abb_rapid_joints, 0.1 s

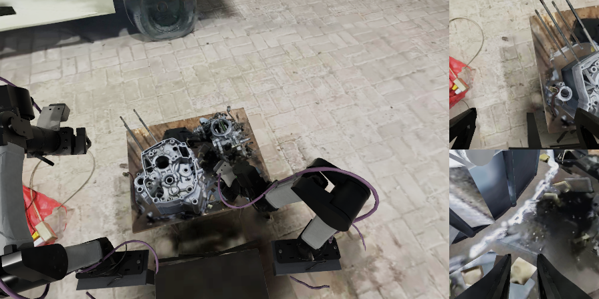R joints 44 95 23 34 -7 -6, 252 -43 41, 49 63 -61, 79 -61 1, 24. L joints 14 74 91 -80 6 11, 271 360 303, 46 1 -89, 2 -100 0, 90. Camera -118 -36 872, 52 -4 -85, -7 -100 0
T_ROB_R: MoveAbsJ [43.6,94.5,23.1,33.7,-6.7,-6.0], vmax, fine, tool0;
T_ROB_R: g_MoveTo 23.9;
T_ROB_L: MoveAbsJ [13.6,74.3,90.6,-79.6,5.7,11.5], vmax, fine, tool0;
T_ROB_L: g_MoveTo 89.6;

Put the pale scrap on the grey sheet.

T_ROB_R: MoveAbsJ [45.6,91.9,24.6,24.1,-3.2,-3.1], vmax, fine, tool0;
T_ROB_R: g_MoveTo 21.4;
